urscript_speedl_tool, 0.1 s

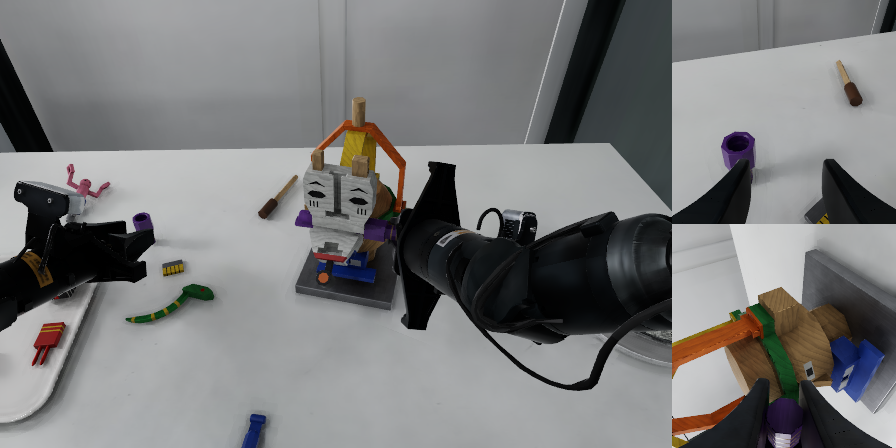R 70 343 388, -24 49 84, -17 83 -54, 15. L -277 401 457, 38 32 87, 92 -3 -39, 40. Camera 470, -1 65 76, 100 1 0

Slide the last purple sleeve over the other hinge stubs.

speedl(in_tool([0.000, 0.000, 0.000, 0.00, 0.00, 0.00]), a=5) # right
rq_move(255) # right
speedl(in_tool([-0.017, -0.030, 0.016, 0.12, 0.12, 0.00]), a=5) # left
rq_move(151) # left
